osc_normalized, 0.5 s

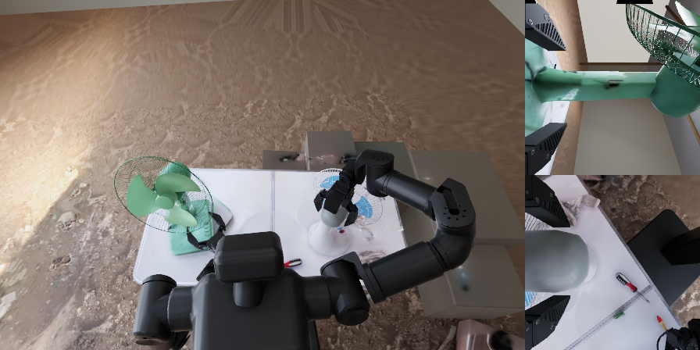R 321 -317 259, -18 7 -98, 65 76 -7, 104. L 440 229 124, 78 61 9, 62 -79 0, 108. Camera -150 -30 1304, 55 -3 -83, -9 -100 -2

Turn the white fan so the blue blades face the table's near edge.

[-0.009, 0.005, -0.033, 0.005, 0.010, -0.003, -0.19, 0.000, 0.000, 0.000, 0.000, 0.000, 0.000, -0.99]
